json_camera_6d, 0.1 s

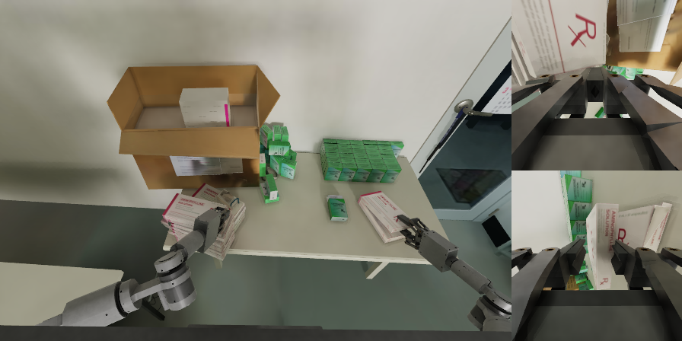R 564 203 943, -22 -39 90, 9 91 41, 34. L -106 152 853, 23 -12 97, 19 -97 -17, 0. Base. Camera 932, 0 -67 -75
{"right": {"position": [0.564, 0.203, 0.943], "rotation": [0.972, -0.168, 0.166, 0.086, 0.906, 0.414], "gripper": 0.034}, "left": {"position": [-0.106, 0.152, 0.853], "rotation": [-0.955, -0.222, 0.197, 0.191, -0.967, -0.166], "gripper": 0.000}, "base": [0.000, 0.000, 0.000]}

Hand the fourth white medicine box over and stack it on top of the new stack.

{"right": {"position": [0.563, 0.209, 0.951], "rotation": [0.971, -0.169, 0.170, 0.105, 0.937, 0.333], "gripper": 0.041}, "left": {"position": [-0.124, 0.148, 0.855], "rotation": [-0.955, -0.222, 0.197, 0.191, -0.968, -0.166], "gripper": 0.000}, "base": [0.000, 0.000, 0.000]}
